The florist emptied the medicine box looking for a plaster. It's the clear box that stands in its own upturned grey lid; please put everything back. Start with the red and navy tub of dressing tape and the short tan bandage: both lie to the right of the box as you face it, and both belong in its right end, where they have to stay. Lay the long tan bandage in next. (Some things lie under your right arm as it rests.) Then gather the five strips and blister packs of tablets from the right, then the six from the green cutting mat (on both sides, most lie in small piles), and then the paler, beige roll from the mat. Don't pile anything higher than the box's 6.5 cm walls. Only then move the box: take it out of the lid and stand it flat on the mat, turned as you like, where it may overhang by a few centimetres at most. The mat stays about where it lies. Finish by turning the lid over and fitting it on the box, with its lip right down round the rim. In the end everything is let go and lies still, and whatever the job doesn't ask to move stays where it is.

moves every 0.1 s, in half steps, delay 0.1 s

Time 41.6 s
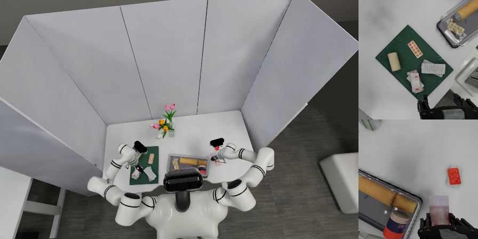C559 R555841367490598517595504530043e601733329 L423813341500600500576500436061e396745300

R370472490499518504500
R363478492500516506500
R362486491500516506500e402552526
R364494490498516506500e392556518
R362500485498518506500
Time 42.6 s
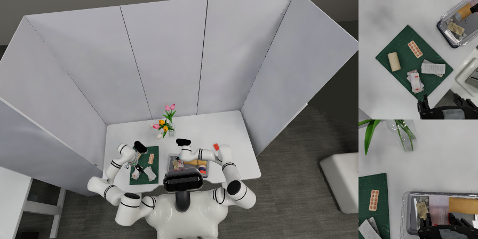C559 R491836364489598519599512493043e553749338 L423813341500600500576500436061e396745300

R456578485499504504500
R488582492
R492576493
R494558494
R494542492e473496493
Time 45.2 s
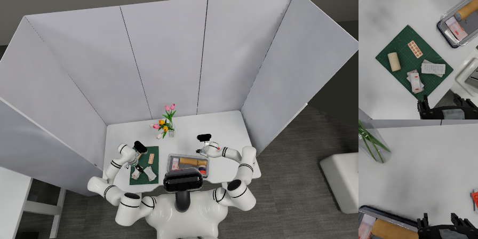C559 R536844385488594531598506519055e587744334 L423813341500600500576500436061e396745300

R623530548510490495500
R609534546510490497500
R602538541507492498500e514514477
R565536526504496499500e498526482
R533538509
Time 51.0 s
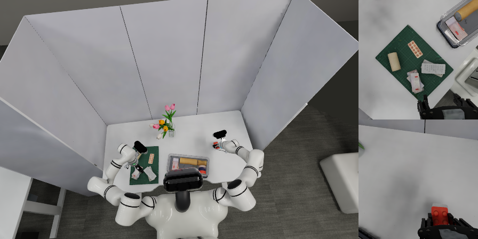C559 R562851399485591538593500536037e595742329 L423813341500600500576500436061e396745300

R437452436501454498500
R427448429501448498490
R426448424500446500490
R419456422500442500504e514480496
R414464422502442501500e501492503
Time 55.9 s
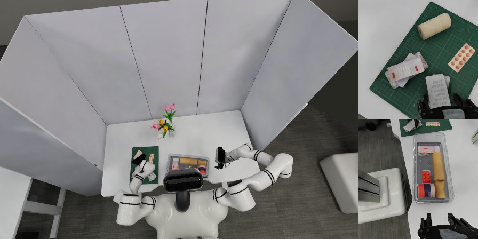C559 R555825352466594504511499599041e615719316 L436858346490598514579500561061e422770287

L492508504
L495510502
L499512502
L499510502e484488516
L502508501e479486518
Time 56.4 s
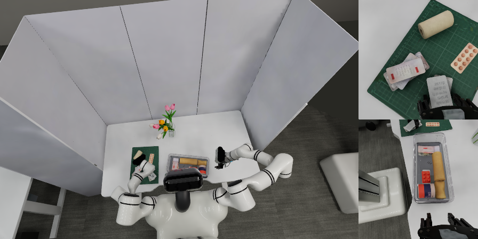C559 R555825352466594504511499599041e615719316 L434861346489598514579500561061e419768290

L496504501
L499504502
L500506500
L503506499
L501504498e490492509
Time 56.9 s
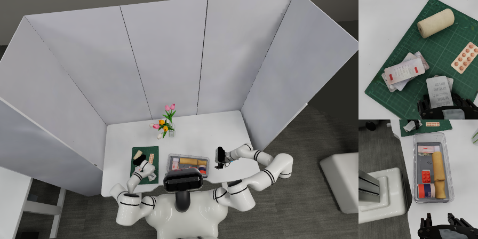C559 R555825352466594504511499599041e615719316 L434862347489598514579500561061e417766292

L500504500e490492511
L497504501
L500500500
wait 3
L500500500500500500494
L500500500500500500494
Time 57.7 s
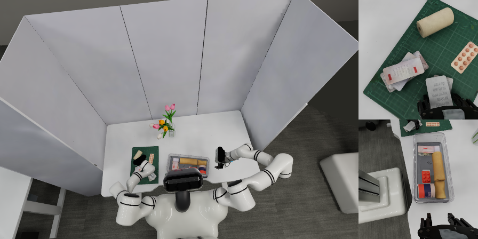C559 R555825352466594504511499599041e615719316 L435863347489598514580500561060e416765293

L500500500500500500479
L501500498500500500482
L501500498500500500489
L500500500500500500492
L500494500500500500492
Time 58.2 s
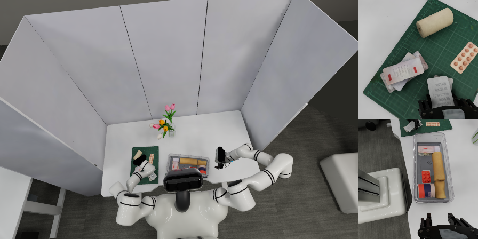C559 R555825352466594504511499599041e615719316 L435863347489598514580500560048e415765293

L500486500500500500492e487492506
L498472499e483488507
L497460503
L497454503
L497450503
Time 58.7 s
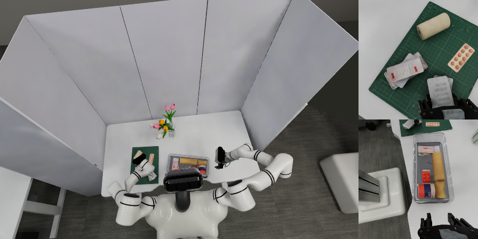C559 R555825352466594504511499599041e615719316 L435857346489598514580500560048e413763294

L497470503
L497490503
L499496504
L499496504
L501498504
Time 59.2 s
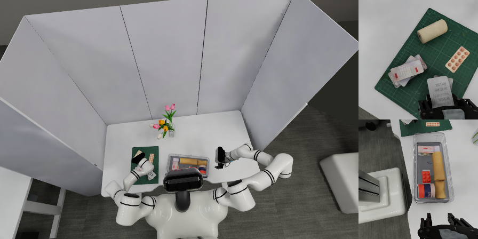C559 R555825352466594504511499599041e615719316 L435852346489598514580500560048e411762295

L501498504
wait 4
L521488507499508502490
L542478514499516504490
L580462527498532506490
L602450535497542508490
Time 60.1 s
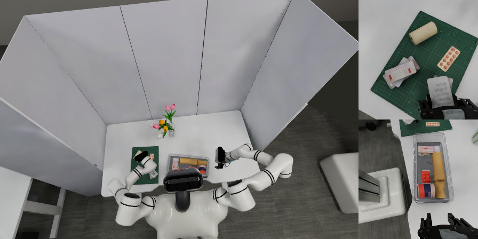C559 R555825352466594504511499599041e615719316 L440848349488598514584502554047e415761300

L619442541497546508490
L618440538497548509490
L626454541499550508490
L631470543499550508490
L604518531497540508490
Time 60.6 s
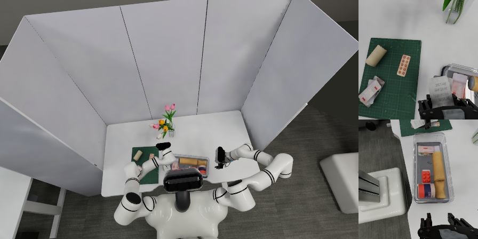C559 R555825352466594504511499599041e615719316 L469836359486598517598511514047e434756318

L577556522499528504490
L533576507499512502490
L514576503e530502493
L498562499e518498498
L502542501
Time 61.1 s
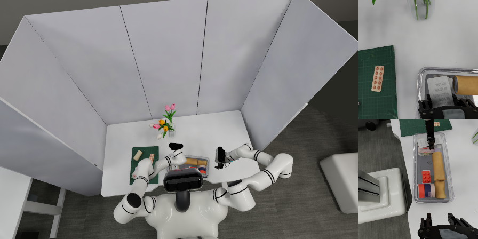C559 R555825352466594504511499599041e615719316 L481851363486597519599514499047e450754321

L504520499500502500514
L501506496500502500506
hold
Le499492508
L496500501e499490508
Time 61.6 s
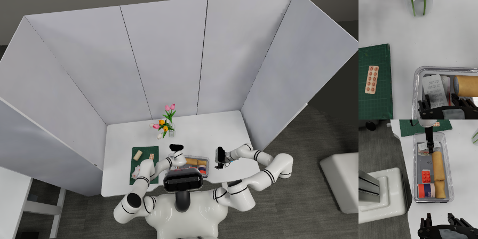C559 R555825352466594504511499599041e615719316 L482855363487597519599514498053e452754320

hold
hold
hold
hold
L500476500
L500452500
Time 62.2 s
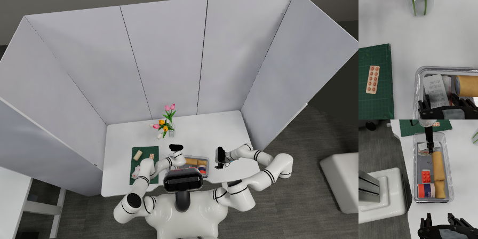C559 R555825352466594504511499599041e615719316 L482854363487597519599514498053e450752321

L479424499498500499500
L463404496498502499500
L411450489496508499508e391476509
L374502478494512498508e365492481
L350528470492510497506
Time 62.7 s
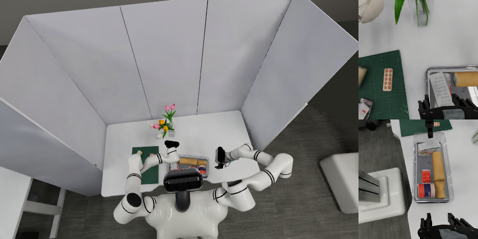C559 R555825352466594504511499599041e615719316 L472838361491598518599511491057e433747324

L362528472494512494500
L360528469493512496500
L363528468493512496500
L365526469494512494500e414484424
L365526469494512494500e430484426
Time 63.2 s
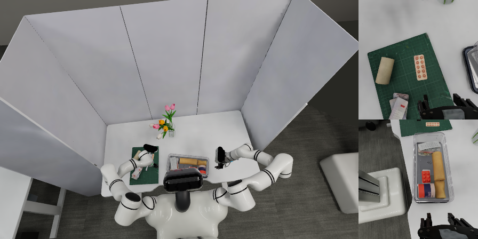C559 R555825352466594504511499599041e615719316 L437845354498599514597505475060e404745311

L373532469496508494500
L384534473496508494500
L424536481495504496500
L459536490
L495522496
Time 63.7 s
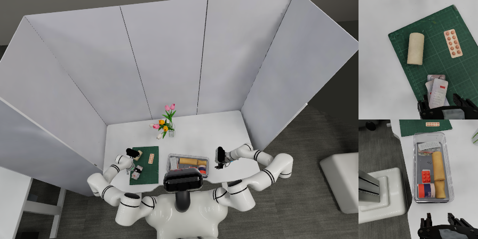C559 R555825352466594504511499599041e615719316 L410853349502600510594501465060e393742299

L501508496
hold
hold
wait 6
L500504500501502498500
L500508500
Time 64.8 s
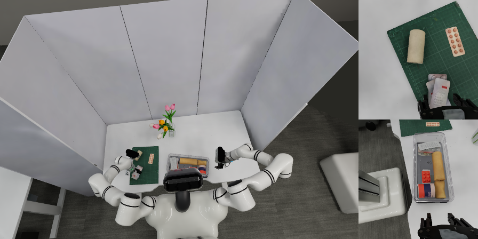C559 R555825352466594504511499599041e615719316 L409855348503599509594500466060e394744298

L500510500500502500500
L502510501
L502512501
L502510501
L502510501
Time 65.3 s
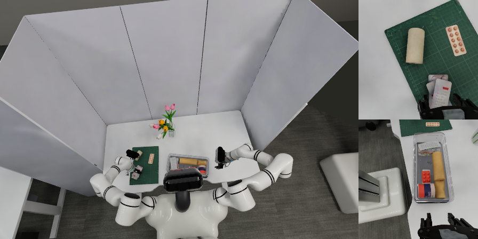C559 R555825352466594504511499599041e615719316 L410858348504599509594500465060e395745299

L501510503
L502510501
L502510501
L499512502
L499510502
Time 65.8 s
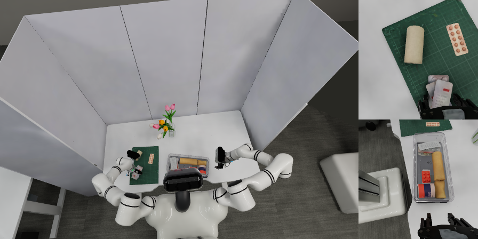C559 R555825352466594504511499599041e615719316 L410861348504599509594500465060e397747299

L502508501
L502506501
L502504501
L502504501
L500506500
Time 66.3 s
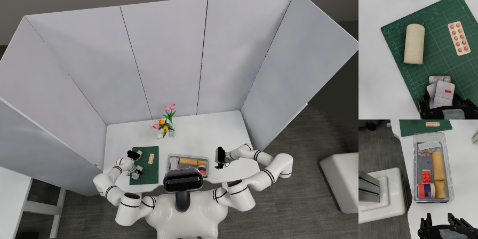C559 R555825352466594504511499599041e615719316 L410863348504599510594500465060e398748300

L500506500
L500500500
L500500500
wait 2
L500500500500500500492
L500498500500500500492
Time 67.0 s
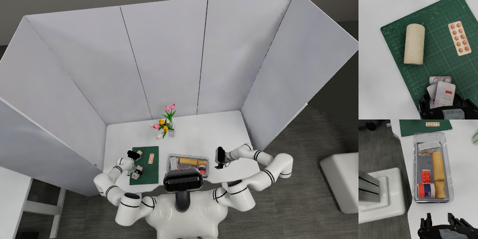C559 R555825352466594504511499599041e615719316 L410863349504599510593500464060e398748300

L500498500500500500484
L501500498500500500488
L499500497500500500493
L498500499500500500495
L498494499500500500495
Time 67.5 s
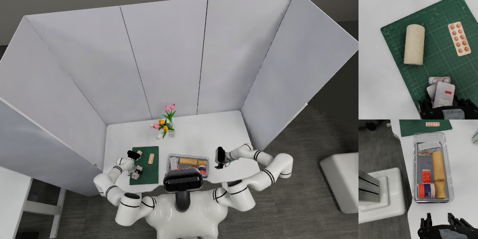C559 R555825352466594504511499599041e615719316 L410863349504599510593500464048e398748300

L498486499500500500495
L500472500500500500505
L497462501
L495454502
L492450504
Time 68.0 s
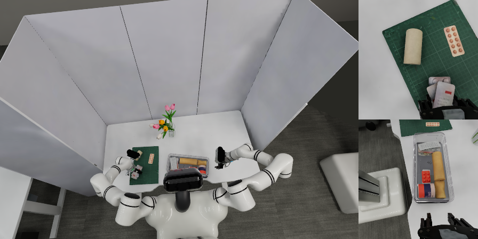C559 R555825352466594504511499599041e615719316 L411855348504599509593499464048e395744299

L494470504
L495490502
hold
hold
hold
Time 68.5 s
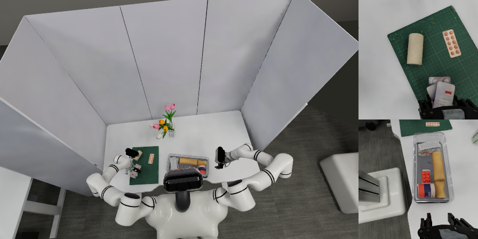C559 R555825352466594504511499599041e615719316 L410852348504599509593500464048e393742299

L521494505500498500500
L541490510501496503500
L576484518501494503500
L600478521501492503500
L617474527503494503500
L620474526502492505500
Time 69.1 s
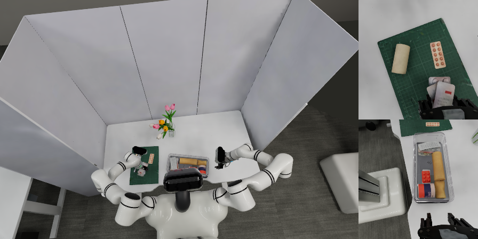C559 R555825352466594504511499599041e615719316 L427848352501599510596501473048e398743305

L623472525501492504500
L624472525501492504500e588528553
L624472527502492505500e599526551
L625472524503490503500
L626470526501490503500
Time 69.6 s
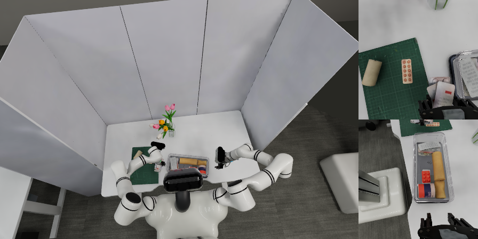C559 R555825352466594504511499599041e615719316 L457841358496599511599506485048e419748319

L626470526501492504500
L607500520501494503500
L587530513502496501500
L542552506
L518562502
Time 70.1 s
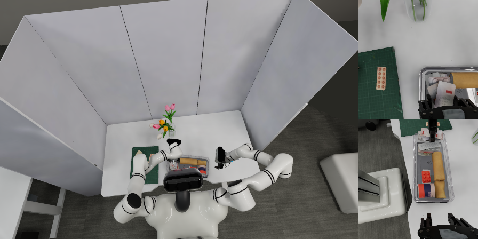C559 R555825352466594504511499599041e615719316 L481842363492599511599509493048e445748326

L498554499
L501538498
L503518499500500500514
L500506500500500500505e504488508
Le501488511
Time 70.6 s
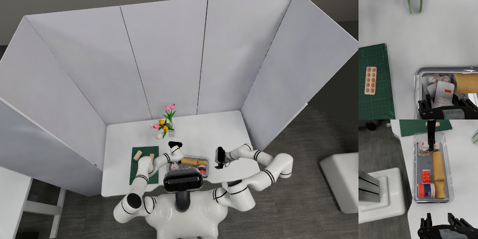C559 R555825352466594504511499599041e615719316 L482852363492599511599509493053e450751323

L501498504
hold
hold
hold
hold
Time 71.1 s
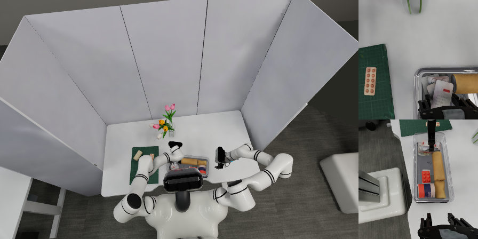C559 R555825352466594504511499599041e615719316 L482852363492599511599508493053e449749325

L500480500
L500460500
L481434506502500501500
L467416510504502499500
L421452522511502498495
L387494529516500495495
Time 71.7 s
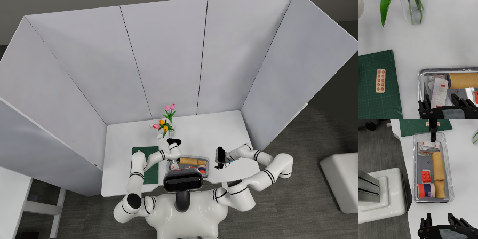C559 R555825352466594504511499599041e615719316 L479838364495599515599507490052e439745327

L370532530516500495500
L382546530517502493500
L386554525517500493500
L389554523517502493500
L400558521515502494500
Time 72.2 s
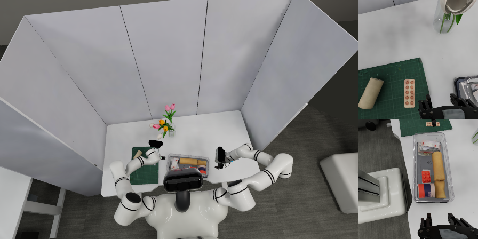C559 R555825352466594504511499599041e615719316 L451846372502595530599502488049e413748316

L411558518512500496500
L446546511508500496500
L469536504
L494520500
L501508498e503510491
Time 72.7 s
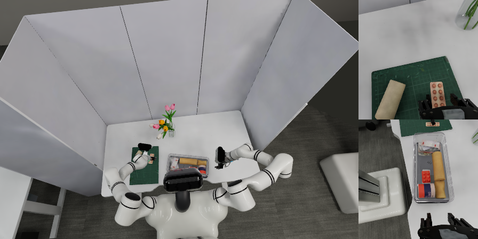C559 R555825352466594504511499599041e615719316 L434858376504593537599501487049e407751308

Le501508492
hold
L497500497
hold
hold
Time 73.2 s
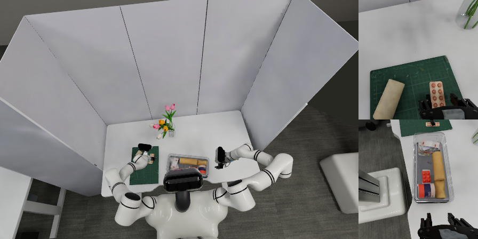C559 R555825352466594504511499599041e615719316 L435858376505593537599500487049e408752307

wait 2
L499504502
L501508504501498498500
L503508503
L505508504
L502510505
